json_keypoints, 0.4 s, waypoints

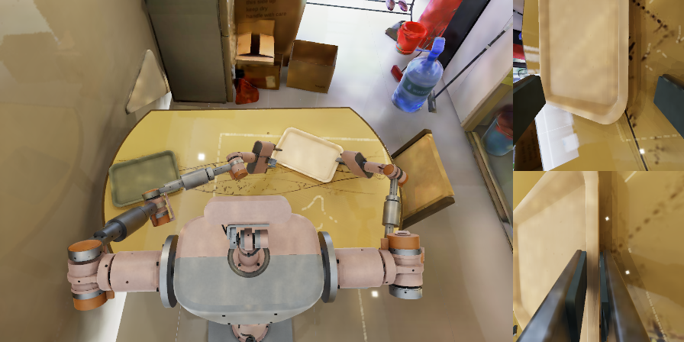R 608 -433 20, 60 42 -67, -34 -63 -70, 8. L 602 -129 58, 41 -64 -65, -62 32 -72, 78. Camera -193 -1 1250, 52 -3 -85, -2 -100 2
{"right": {"points": [535.9, -483.7, 101.0, 613.2, -424.1, 29.8, 603.8, -441.7, 10.3]}, "left": {"points": [553.2, -52.0, 136.1, 572.1, -113.4, 23.4, 632.8, -145.1, 93.5]}}

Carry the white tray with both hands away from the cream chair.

{"right": {"points": [535.9, -483.7, 101.0, 612.0, -426.7, 27.0, 605.2, -439.4, 13.1]}, "left": {"points": [553.1, -52.3, 135.8, 584.5, -120.2, 37.6, 620.2, -138.9, 78.9]}}
